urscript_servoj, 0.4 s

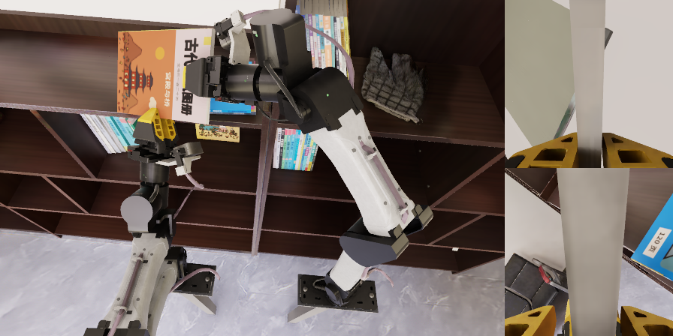R joints 46 97 130 -53 -24 37, 255 143 574, 30 90 -32, 59 -43 -68, 36. L joints 5 35 16 61 5 62, 232 226 498, 74 -3 67, 60 -42 -68, 10. Camera -138 11 950, 51 3 -86, 9 -100 2
servoj([0.7988, 1.6943, 2.2649, -0.9288, -0.4192, 0.6424]) # right
rq_move(157) # right
servoj([0.0795, 0.6084, 0.2735, 1.0712, 0.0918, 1.0798]) # left
rq_move(229) # left

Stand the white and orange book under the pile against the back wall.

servoj([0.8013, 1.7039, 2.2649, -0.9265, -0.4164, 0.6431]) # right
rq_move(158) # right
rq_move(255) # left
